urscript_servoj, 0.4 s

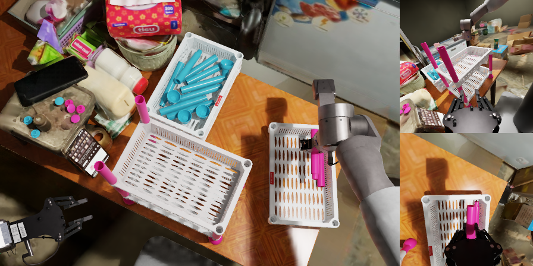R joints 83 13 -111 -50 122 58 -29, 565 -127 74, 16 -5 -99, 36 -93 11, 19. L joints -34 121 118 -126 -13 -60 18, 174 281 228, 71 -65 -25, -70 -69 -18, 28. Camera 172 17 1018, 30 14 -94, 43 -90 0
servoj([1.4471, 0.2247, -1.9369, -0.8648, 2.1285, 1.0136, -0.5061]) # right
rq_move(186) # right
servoj([-0.5982, 2.1071, 2.0625, -2.1949, -0.2354, -1.0424, 0.3115]) # left
rq_move(154) # left

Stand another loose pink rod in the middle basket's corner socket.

servoj([1.4684, 0.2200, -1.9812, -0.8680, 2.1536, 0.9984, -0.4853]) # right
rq_move(255) # right
rq_move(156) # left
